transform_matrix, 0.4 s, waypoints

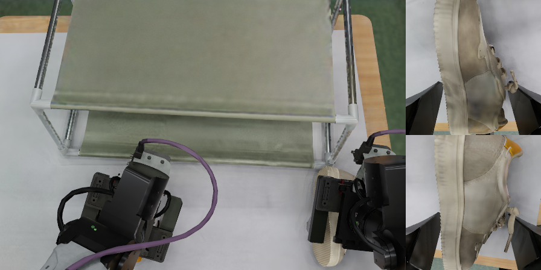R 233 -172 30, 49 16 -86, -5 -98 -21, 87. L 228 174 33, 52 7 -85, -24 -95 -22, 87. Camera 2 28 864, 43 2 -90, 1 -100 -2
right matrix: 0.869 -0.049 0.492 0.233 -0.145 -0.977 0.159 -0.172 0.473 -0.209 -0.856 0.030; gripper: 0.087
left matrix: 0.822 -0.237 0.518 0.228 -0.317 -0.946 0.070 0.174 0.474 -0.222 -0.852 0.033; gripper: 0.087

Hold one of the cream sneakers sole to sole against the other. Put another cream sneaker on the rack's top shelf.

right matrix: 0.860 -0.053 0.507 0.238 -0.152 -0.976 0.155 -0.172 0.487 -0.210 -0.848 0.031; gripper: 0.045
left matrix: 0.814 -0.238 0.531 0.233 -0.317 -0.946 0.062 0.171 0.487 -0.219 -0.845 0.034; gripper: 0.045
